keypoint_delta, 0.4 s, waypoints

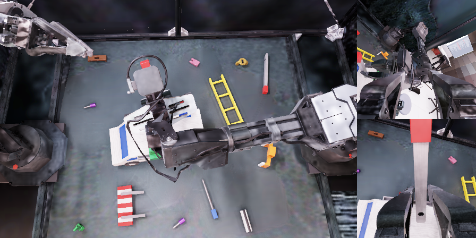R -48 572 263, -18 59 78, 95 -11 30, 16. L -150 358 245, 96 23 -17, 9 -80 -59, 37. Camera 822, 1 94 34, 100 -1 0

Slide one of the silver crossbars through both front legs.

R544479421482430530452437523 L529521522476481443507475461
